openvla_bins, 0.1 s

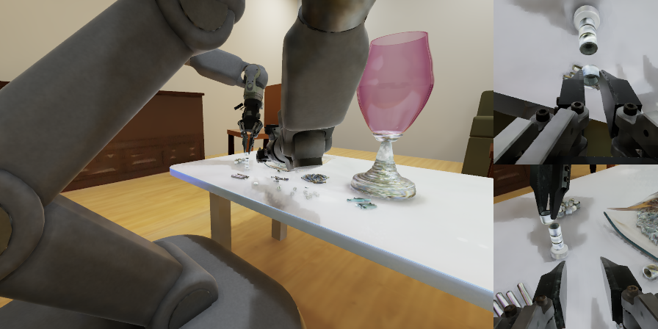R 52 -15 757, -23 12 97, 97 -6 24, 30. L 1 -46 825, -12 97 -22, 96 6 -27, 14. Camera 217, 0 -97 -23

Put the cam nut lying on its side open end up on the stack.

128 128 128 128 128 128 83 130 129 130 128 128 128 28
